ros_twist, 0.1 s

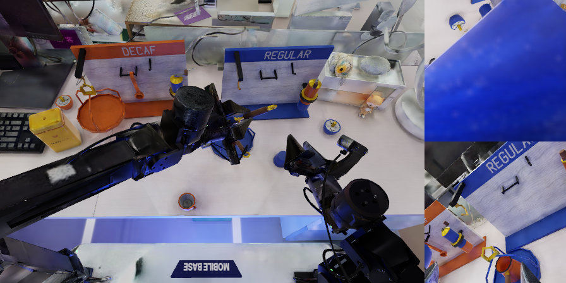R 262 -205 239, 96 25 -14, 11 -77 -63, 60. L 314 -90 266, 54 -75 -38, 81 35 47, 14. Camera 0 -5 716, 48 -2 -88, 1 -100 2

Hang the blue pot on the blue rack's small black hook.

right_twist: {linear: {x: 0.018, y: 0.170, z: 0.124}, angular: {x: 0.66, y: 0.12, z: 0.26}}
right_gripper: {position: 0.042}
left_twist: {linear: {x: 0.002, y: 0.001, z: 0.004}, angular: {x: -0.02, y: 0.01, z: 0.02}}
left_gripper: {position: 0.000}
